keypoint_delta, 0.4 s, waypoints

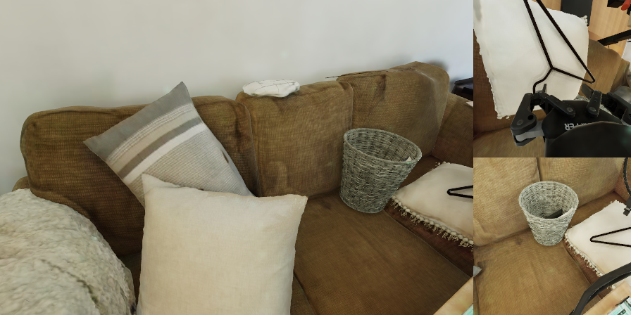R 937 580 870, -21 93 -29, -78 -34 -52, 88. Camera 842, 2 56 83, 100 -3 0

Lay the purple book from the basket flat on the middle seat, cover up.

R364454508528491478493531595
